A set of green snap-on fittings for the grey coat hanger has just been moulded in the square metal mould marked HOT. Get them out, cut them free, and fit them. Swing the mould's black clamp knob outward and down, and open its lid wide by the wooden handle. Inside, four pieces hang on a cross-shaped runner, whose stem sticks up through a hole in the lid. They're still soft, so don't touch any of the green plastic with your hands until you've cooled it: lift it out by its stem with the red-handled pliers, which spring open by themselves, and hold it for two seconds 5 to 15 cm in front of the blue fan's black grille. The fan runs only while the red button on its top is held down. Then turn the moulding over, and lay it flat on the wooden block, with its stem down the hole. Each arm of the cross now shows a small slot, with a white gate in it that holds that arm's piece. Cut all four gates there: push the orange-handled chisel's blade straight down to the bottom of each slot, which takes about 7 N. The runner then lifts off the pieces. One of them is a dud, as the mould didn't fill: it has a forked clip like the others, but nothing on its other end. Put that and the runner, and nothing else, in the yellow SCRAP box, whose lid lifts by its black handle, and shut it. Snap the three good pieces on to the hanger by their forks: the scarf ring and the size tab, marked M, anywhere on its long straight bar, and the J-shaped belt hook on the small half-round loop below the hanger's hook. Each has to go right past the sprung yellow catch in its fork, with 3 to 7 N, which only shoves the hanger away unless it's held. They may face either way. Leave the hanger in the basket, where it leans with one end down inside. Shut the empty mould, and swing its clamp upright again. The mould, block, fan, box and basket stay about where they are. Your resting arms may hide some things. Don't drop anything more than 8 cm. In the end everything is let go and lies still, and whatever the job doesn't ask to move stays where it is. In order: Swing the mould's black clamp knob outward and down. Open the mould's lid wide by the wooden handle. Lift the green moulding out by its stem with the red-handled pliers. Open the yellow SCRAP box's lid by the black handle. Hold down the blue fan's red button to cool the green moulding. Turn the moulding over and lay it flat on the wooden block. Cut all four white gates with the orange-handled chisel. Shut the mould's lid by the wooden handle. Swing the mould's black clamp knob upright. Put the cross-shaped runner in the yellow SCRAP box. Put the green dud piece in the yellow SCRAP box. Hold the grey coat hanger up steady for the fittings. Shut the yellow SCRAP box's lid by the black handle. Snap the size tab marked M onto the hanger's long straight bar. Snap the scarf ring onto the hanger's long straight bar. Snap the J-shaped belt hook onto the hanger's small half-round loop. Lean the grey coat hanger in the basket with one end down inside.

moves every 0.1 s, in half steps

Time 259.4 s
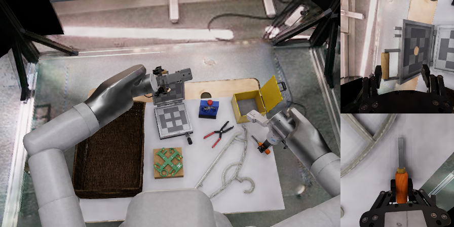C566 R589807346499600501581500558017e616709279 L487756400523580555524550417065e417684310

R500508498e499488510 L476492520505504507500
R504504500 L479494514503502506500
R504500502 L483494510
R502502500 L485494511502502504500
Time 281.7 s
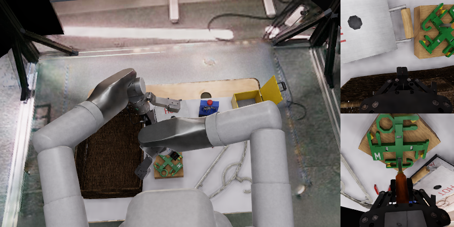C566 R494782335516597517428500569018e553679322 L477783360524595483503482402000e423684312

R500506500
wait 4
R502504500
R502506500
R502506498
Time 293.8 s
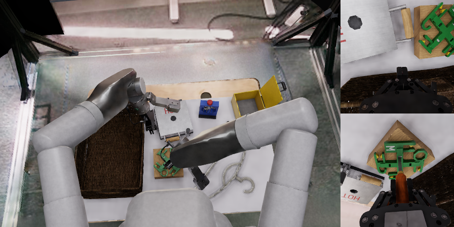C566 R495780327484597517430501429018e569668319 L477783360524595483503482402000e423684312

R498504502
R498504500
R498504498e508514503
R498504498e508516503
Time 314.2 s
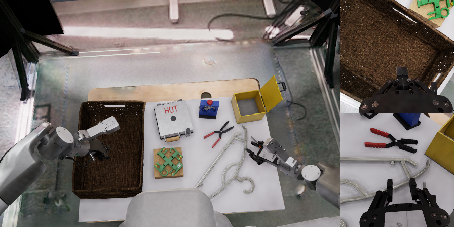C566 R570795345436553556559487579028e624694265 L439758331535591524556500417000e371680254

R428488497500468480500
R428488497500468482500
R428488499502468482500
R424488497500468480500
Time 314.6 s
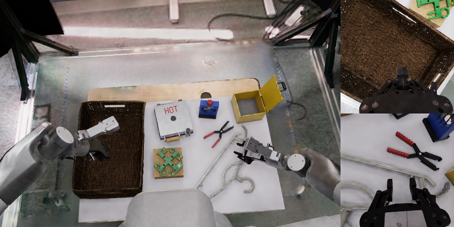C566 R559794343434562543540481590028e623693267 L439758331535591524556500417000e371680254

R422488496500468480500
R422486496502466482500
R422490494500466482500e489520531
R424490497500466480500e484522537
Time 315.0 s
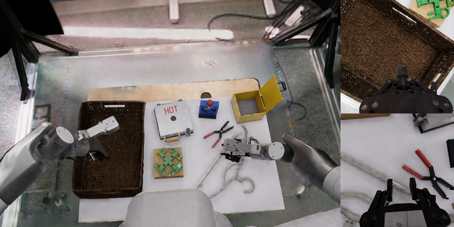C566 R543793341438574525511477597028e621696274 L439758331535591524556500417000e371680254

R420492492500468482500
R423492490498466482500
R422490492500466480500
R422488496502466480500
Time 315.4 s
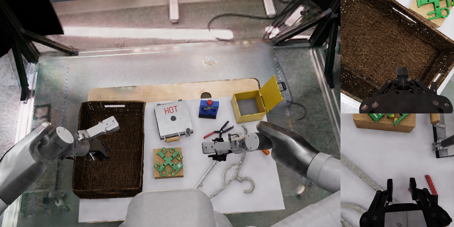C566 R531793339445583512488479597028e617698283 L439758331535591524556500417000e371680254

R420490492500466482500
R422492492500466480500
R426494493498466478500
R426494495498466480500
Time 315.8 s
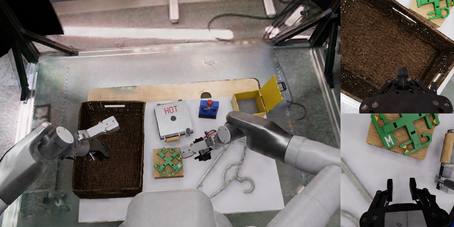C566 R515792337459591497459485590028e604700300 L439758331535591524556500417000e371680254

R426494497500466480500e421508571
R456496498501480488500e452510538
R456494498501484492500
R460500494499482486500
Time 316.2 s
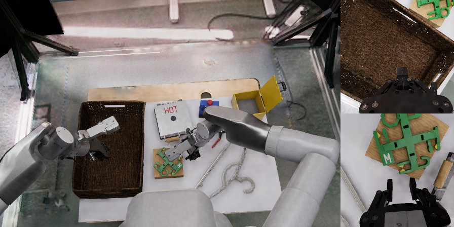C566 R505791336470595491444490582028e593701309 L439758331535591524556500417000e371680254

R450496495499478488500
R472498499499488492500
R480500500501492494500
R480500498501490492500
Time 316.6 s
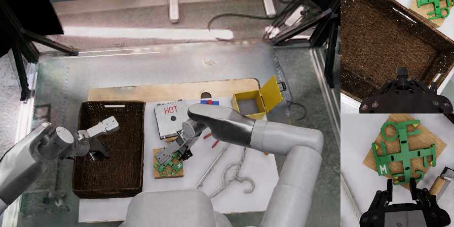C566 R499791335477597488436494577028e584700314 L439758331535591524556500417000e371680254

R478498498501488494500
R480498500501492494500
R484500500499494494500
R484500498498492496500
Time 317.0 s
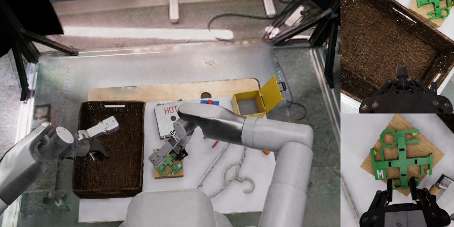C566 R496791335482597486431497573028e578699317 L439758331535591524556500417000e371680254

R484500500500492496500
R486500499500492496500e471482513
R490498499e479482510
R498498504
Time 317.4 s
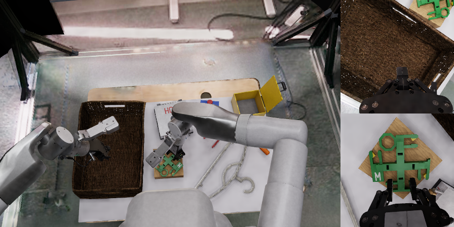C566 R494790335484598486428499570028e574697319 L439758331535591524556500417000e371680254

hold
hold
hold
R498514498
R498526498
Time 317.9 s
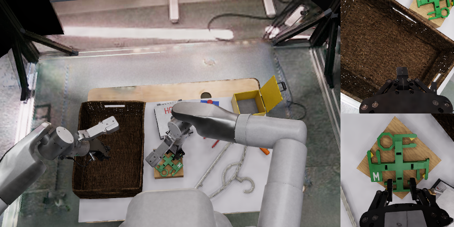C566 R493792335484598486428498570028e574697319 L439758331535591524556500417000e371680254

R500530496
R500524496
R500520498
R500518498
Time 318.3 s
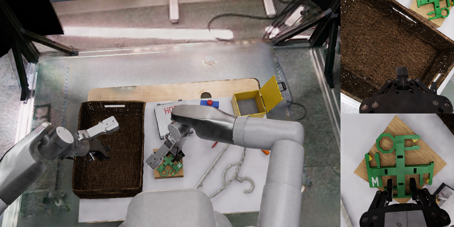C566 R493796335484598486428499570028e573699319 L439758331535591524556500417000e371680254

R500516498
R500516498e490500503
R500518500e490500503
R500510500
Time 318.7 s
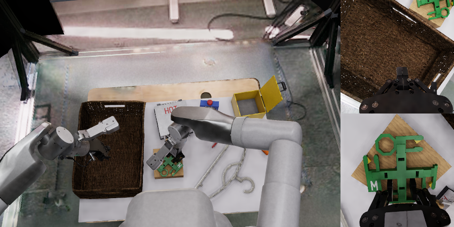C566 R493799334484598486428499570028e571700319 L439758331535591524556500417000e371680254

hold
hold
hold
hold
R500500500500500498472
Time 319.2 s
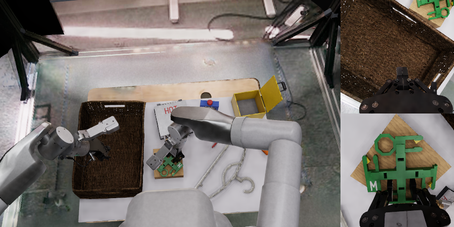C566 R493799334484598486428499569028e571700319 L439758331535591524556500417000e371680254

R500500500500500498472
R500500500500500500484
R502500500500500500488
R502500500500500500488
R502500502500502500488
hold
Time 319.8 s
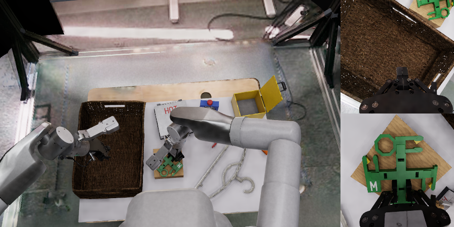C566 R493799334485598486428499570014e571700319 L439758331535591524556500417000e371680254

hold
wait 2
R500494500
R500486500
R500482500
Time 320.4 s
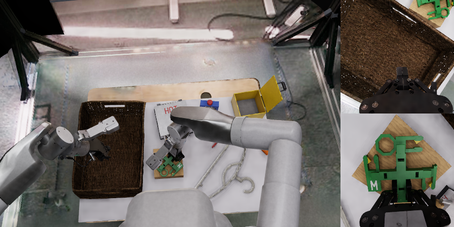C566 R493799334485598486429499570013e571700319 L439758331535591524556500417000e371680254

R500480502
R498478500
R498474500
R498472500
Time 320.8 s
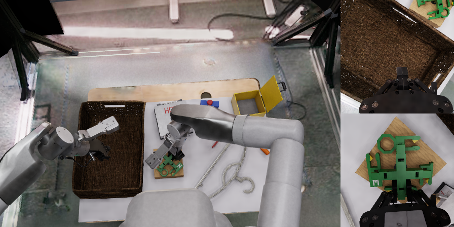C566 R493794334485598486429499570013e572697319 L439758331535591524556500417000e371680254

R500470502
R500468502
R498466502
R498478500
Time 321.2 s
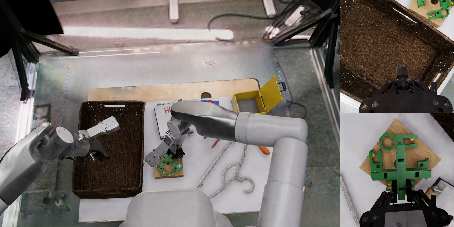C566 R494789334485598486429499570013e573695319 L439758331535591524556500417000e371680254

R498490500
hold
hold
R525494516500510500490
R549490533500522500490
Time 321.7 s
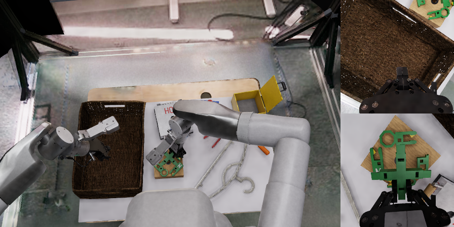C566 R496788336485598486432499574013e576694319 L439758331535591524556500417000e371680254

R556490540500524498490
R555490537500524498490
R557488538500526498490
R557490538500524498490
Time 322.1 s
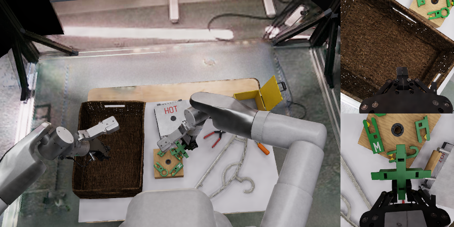C566 R507786343484598489445501583013e583692316 L439758331535591524556500417000e371680254

R554490539500524500490
R558490542500526498490
R556490540502526498490
R557490538502526498490
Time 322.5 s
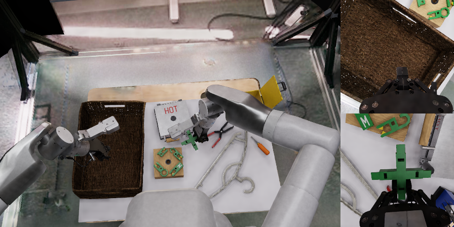C566 R519784351483598492462501593013e590691312 L439758331535591524556500417000e371680254

R560488540500526498490e526484484
R556488540500524498490e519484488
R558490542502524498490
R560492542500526498490
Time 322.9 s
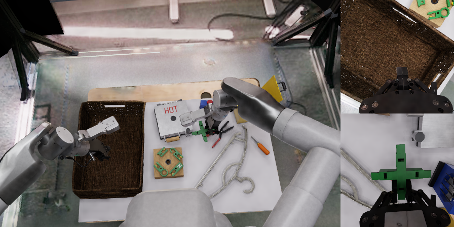C566 R531782358483598495479501598013e595689309 L439758331535591524556500417000e371680254

R558492540500526498490
R556488540502526498490
R560488540500526498490
R556490540500524498490
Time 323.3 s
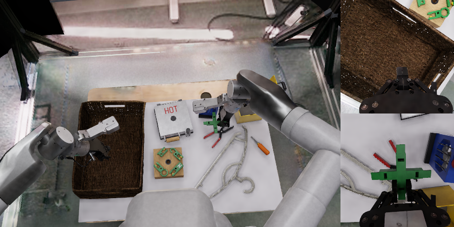C566 R541780365484599498495502600013e598688307 L439758331535591524556500417000e371680254

R556490540502526498490
R558490540500528498490
R557490538500524498490
R557488538502524498490
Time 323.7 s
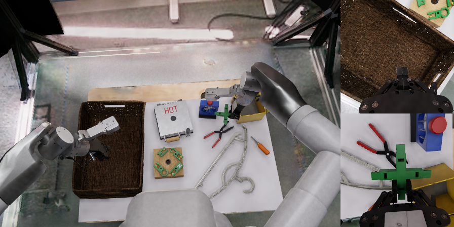C566 R552779372485599500513502599013e599688306 L439758331535591524556500417000e371680254

R560488540500526500490
R558490540500526500490
R556490540502526498490
R554490539500526498490
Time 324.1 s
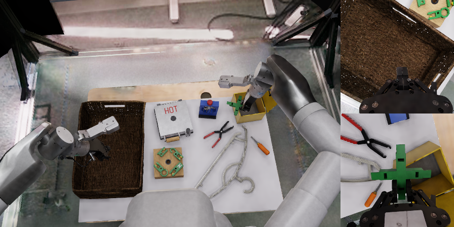C566 R566776381486599504533501594013e599688306 L439758331535591524556500417000e371680254

R553492535500524498490
R553508535500524498490
R553524535500524498490e474510520
R538522526500516498490e476508516
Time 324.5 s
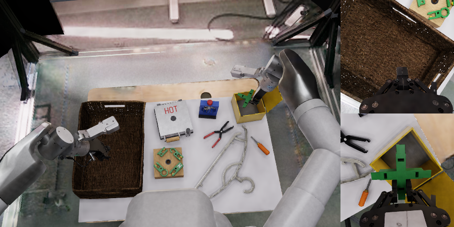C566 R576778388488599506549500587013e596689309 L439758331535591524556500417000e371680254

R521538512498506498490
R506552505
R500548498
R498536498
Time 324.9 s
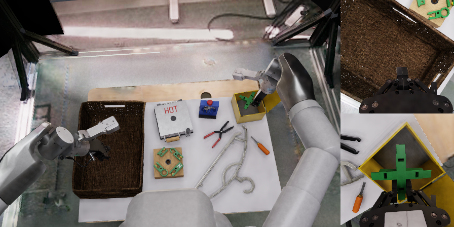C566 R578785389489599506550501587013e593693311 L439758331535591524556500417000e371680254

R498534500
R498532500
R498526500
R498520500
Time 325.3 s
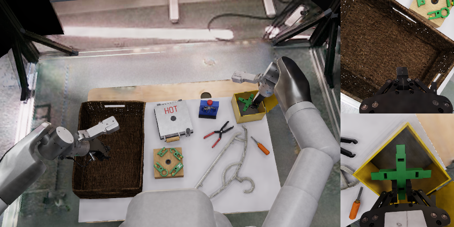C566 R578791389489599506550501587013e591696311 L439758331535591524556500417000e371680254

R498518500
R498516500
R496516500
R498518500
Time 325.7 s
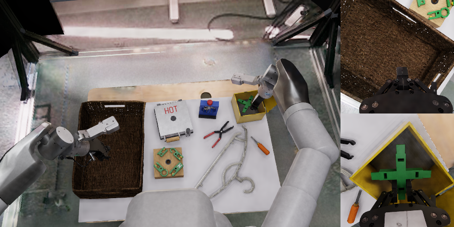C566 R578794389489599506550501586013e590698312 L439758331535591524556500417000e371680254

R498514500
R498508500
R496502502
hold
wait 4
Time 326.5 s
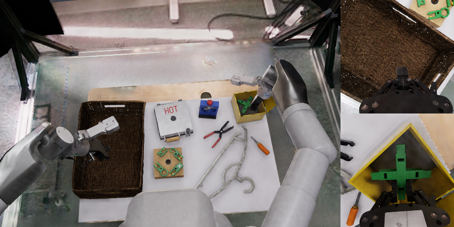C566 R578795389489599506550501587014e589699312 L439758331535591524556500417000e371680254

hold
hold
R500500500500502500524
R500500500500502500524
R500500500500500500519
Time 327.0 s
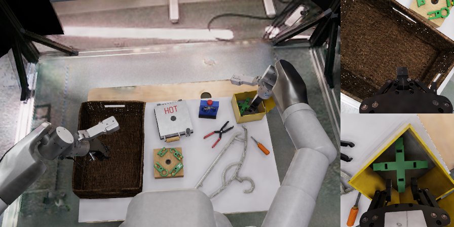C566 R578795389488599506551501586033e589699312 L439758331535591524556500417000e371680254

R500502498500500500505
hold
hold
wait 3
R502470500
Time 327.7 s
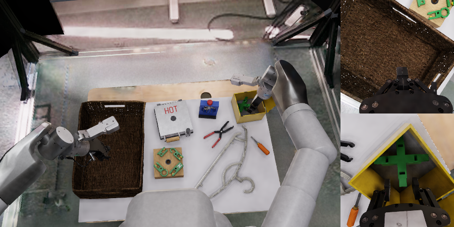C566 R577795389488599505551501586036e590698312 L439758331535591524556500417000e371680254

R502440500
R492422499502494498500
R480422494502488498500
R458450482502480500500
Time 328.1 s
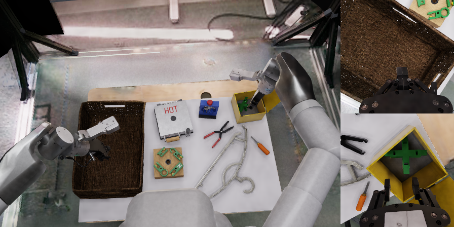C566 R574782387488599505546501589036e594691310 L439758331535591524556500417000e371680254

R444476474502474500500
R443492468500474500500
R443492470500474502500
R441494470500472502500
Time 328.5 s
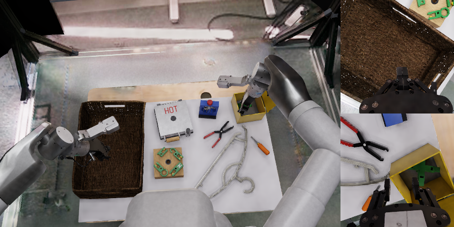C566 R562780381486599503529501596036e596688308 L439758331535591524556500417000e371680254

R445494470500474500500
R443494470500474500500
R437496470500470500500
R441496470500472500500
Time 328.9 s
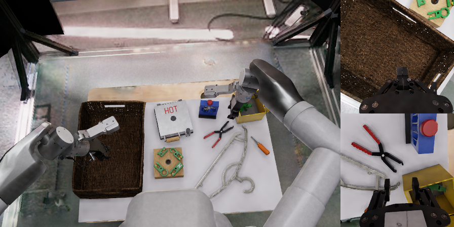C566 R550779375485599500510501599036e596687309 L439758331535591524556500417000e371680254

R439498470500474500500
R437500468502472500500
R439500470502472500500
R441502470500472500500
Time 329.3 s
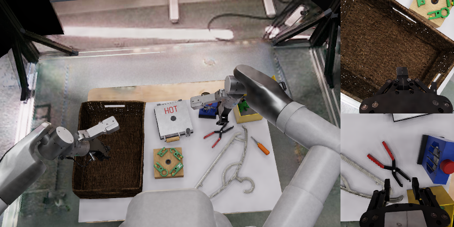C566 R538779368485599498492501600036e593686311 L439758331535591524556500417000e371680254

R439504470500472500500
R441504470500472500500
R441506470500472502500
R437510468500472502500
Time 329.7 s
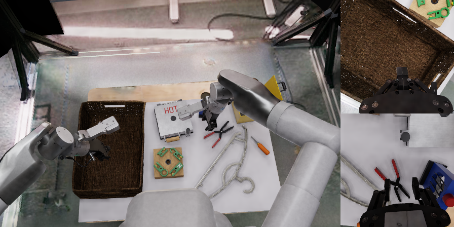C566 R526780363485599495473501596036e589686313 L439758331535591524556500417000e371680254

R441512468500474500500
R439514466500472500500e462496518
R437516466500472500500e458496520
R441514468500474500500
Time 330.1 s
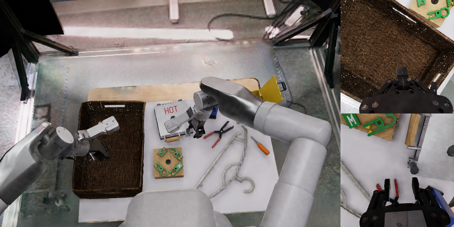C566 R515783356485599492457501590036e583686316 L439758331535591524556500417000e371680254

R441514470500472500500
R439518468500472500500
R441520468500474500500
R443520470500474500500
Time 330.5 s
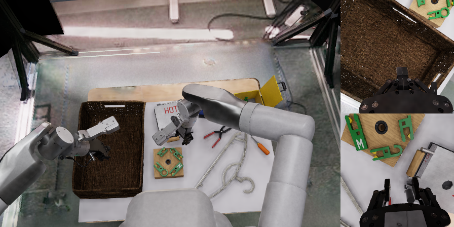C566 R501786349486598489439500579036e573688320 L439758331535591524556500417000e371680254

R443520470500472500500
R447518471500474500500
R468514483500486500500
R473512487500488498500
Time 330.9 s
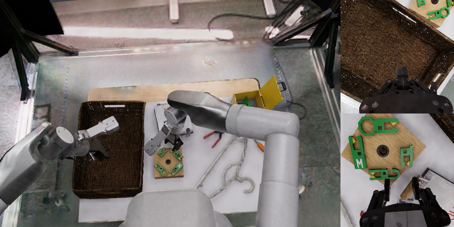C566 R492789344487598487428500570036e565690322 L439758331535591524556500417000e371680254

R473510489502486498500
R471510485502486500500
R479508490500490500500
R485508492500492500500
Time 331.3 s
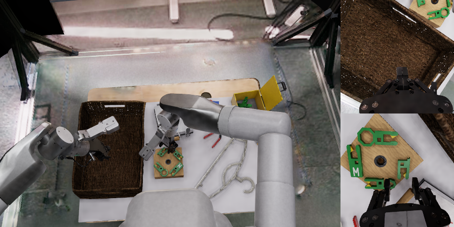C566 R487791342488598486423500564036e561691322 L439758331535591524556500417000e371680254

R487506493500494500500
R488506495500494500500e482492502
R486506495500494498500e480492502
R488502499502494498500
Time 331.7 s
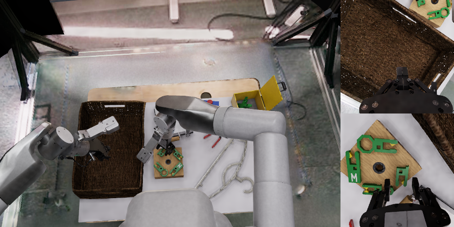C566 R484792340489598485421500561036e558691323 L439758331535591524556500417000e371680254

R490502497502494500500
R496502500
hold
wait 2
R500512502500512500500
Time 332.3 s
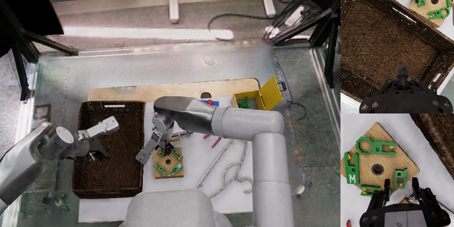C566 R483792340489598486420499561036e557691323 L439758331535591524556500417000e371680254

R500522500500524500500
R500518496498520500500
R500514496498508500500
R498512500500504500500
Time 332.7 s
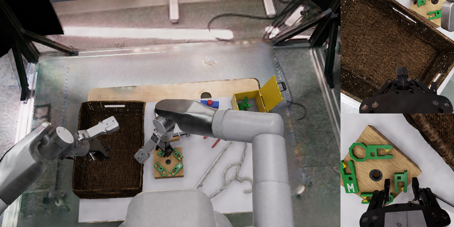C566 R483796340487598487427500569036e557694322 L439758331535591524556500417000e371680254

R500514500
R500516498
R502516500
R500514500
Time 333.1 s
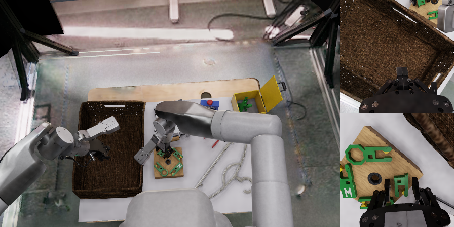C566 R483799340487598487428500569036e557696322 L439758331535591524556500417000e371680254

R500508500
Re504510498
Re506508499
hold
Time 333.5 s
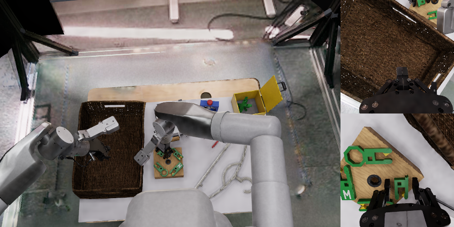C566 R483800339488598487427500569036e557697322 L439758331535591524556500417000e371680254

hold
R502498502
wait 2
R502500502500502500464
R502500502500502500464
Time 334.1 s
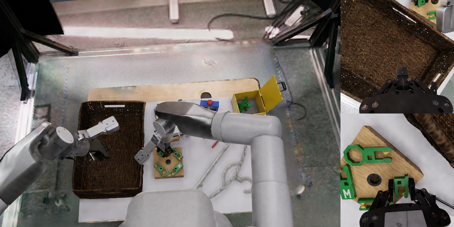C566 R483799340488598487428500569023e557697322 L439758331535591524556500417000e371680254

R500500500500500500477
R498500498500500500480
R498500498500500500480
R498500498500500500480
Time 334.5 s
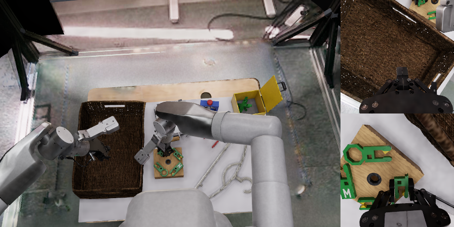C566 R484799340488598488428500570021e558696322 L439758331535591524556500417000e371680254

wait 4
R500474500
R504446502500502502490
R528446521500512502490
R551462533500520500490
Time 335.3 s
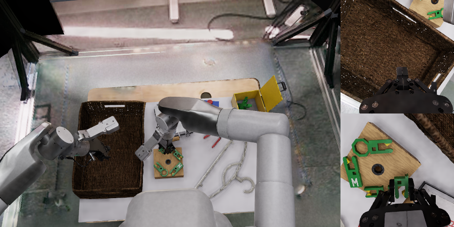C566 R487792342487598488432500573021e562692322 L439758331535591524556500417000e371680254

R563472538500524500490
R561474536500524502490
R561478538500524502490
R561478538500524500490
